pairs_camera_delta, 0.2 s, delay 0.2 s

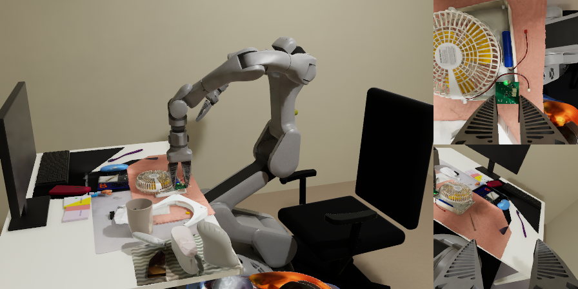R -134 -160 2168, -72 69 -5, -60 -58 55, 118. L -153 168 1796, 1 94 34, 97 -9 24, 44. Camera 820, 0 -94 -34

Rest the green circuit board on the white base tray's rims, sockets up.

L: position x=-2 y=+0 z=+1 rotation rx=-0.1 ry=+0.0 rz=+0.3 grip=-4
